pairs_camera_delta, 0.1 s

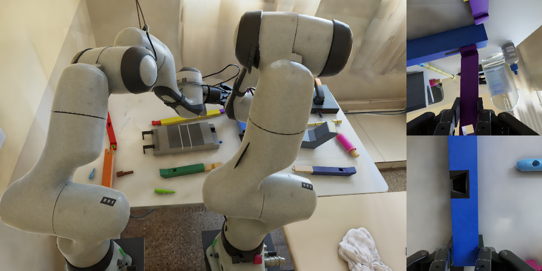R 202 54 1197, -7 67 74, 98 -10 19, 31. L 157 -160 1248, 89 5 45, -18 -88 45, 26. Camera 922, 7 -67 -74

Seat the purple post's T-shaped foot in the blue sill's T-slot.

R: position x=+0 y=+0 z=+0 grip=-31 | L: position x=+1 y=-4 z=-3 rotation rx=+0.0 ry=-0.1 rz=-0.5 grip=-26
